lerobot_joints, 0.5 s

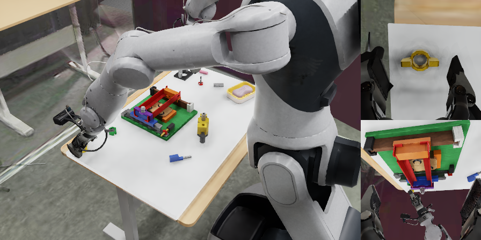R joints 33 -100 -101 -88 -164 29 27, 436 -152 165, 5 37 -93, -99 15 1, 108. L joints 8 -71 59 -45 -58 7 -5, 572 313 25, 50 3 -87, 5 -100 -1, 74. Camera -219 846 883, 43 -64 -64, -83 -56 0
{"right_j1.pos": 32.7, "right_j2.pos": -100.2, "right_j3.pos": -101.0, "right_j4.pos": -88.0, "right_j5.pos": -163.7, "right_j6.pos": 28.8, "right_j7.pos": 27.4, "right_grip.pos": 89, "left_j1.pos": 7.9, "left_j2.pos": -71.4, "left_j3.pos": 58.8, "left_j4.pos": -45.2, "left_j5.pos": -57.5, "left_j6.pos": 7.3, "left_j7.pos": -4.9, "left_grip.pos": 61}

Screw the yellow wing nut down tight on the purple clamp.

{"right_j1.pos": 32.7, "right_j2.pos": -100.2, "right_j3.pos": -101.0, "right_j4.pos": -88.0, "right_j5.pos": -163.7, "right_j6.pos": 28.8, "right_j7.pos": 27.4, "right_grip.pos": 90, "left_j1.pos": 8.4, "left_j2.pos": -71.5, "left_j3.pos": 58.5, "left_j4.pos": -44.4, "left_j5.pos": -57.9, "left_j6.pos": 7.0, "left_j7.pos": -5.0, "left_grip.pos": 3}
